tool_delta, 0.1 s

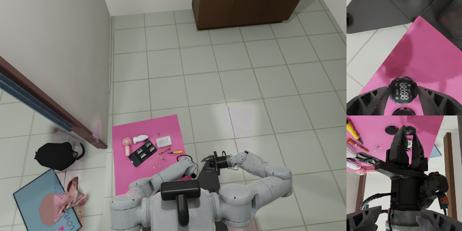R 173 1297 221, -90 42 -7, 7 -1 -100, 44. L 65 1462 202, 0 100 0, -65 1 -76, 30. Camera 1504, -1 92 40, 100 2 0

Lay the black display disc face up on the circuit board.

R500500500500500500501 L463534508500500500494
